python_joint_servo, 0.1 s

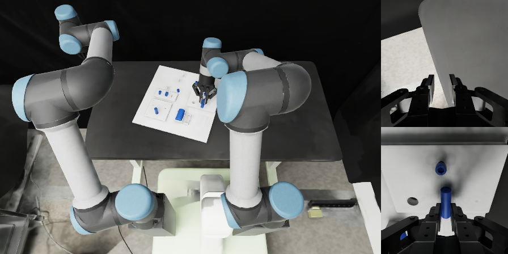R joints -172 -60 96 -106 -80 25, 510 2 52, -36 12 -93, -31 -95 0, 13. L joints -167 -51 70 -109 -90 31, 690 553 135, 1 1 -100, -30 -95 -1, 21. Camera -144 47 1025, 46 2 -89, -1 -100 -2
right.servo_j([-2.995, -1.045, 1.678, -1.856, -1.403, 0.428])
right.gripper.move(0.013)
left.servo_j([-2.906, -0.883, 1.219, -1.911, -1.567, 0.544])
left.gripper.move(0.021)

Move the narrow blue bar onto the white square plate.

right.servo_j([-2.995, -1.057, 1.670, -1.837, -1.403, 0.428])
right.gripper.move(0.028)
